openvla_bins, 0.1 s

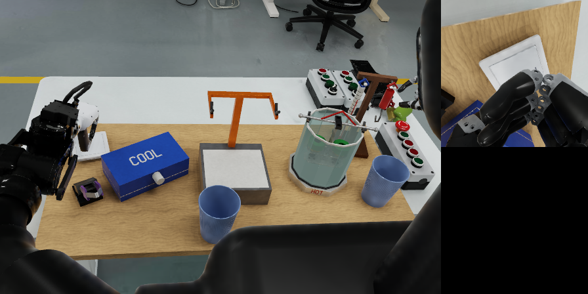R 425 -117 946, -96 -7 26, 23 -75 62, 40, tips -47 123 180, -50 184 196, -54 128 145, -73 134 134, -93 140 125. L -298 -19 928, 12 55 83, 7 -84 54, 0, tips 35 119 188, 36 156 198, 41 122 149, 63 127 142, 84 130 134. Camera 742, 10 -71 -70

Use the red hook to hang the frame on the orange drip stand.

127 129 130 126 126 129 126 128 128 128 128 128 128 128 128 128 128 128 128 128 128 128 128 128 128 128 128 128 0 128 128 128 128 128 128 128 128 128 128 128 128 128 128 128
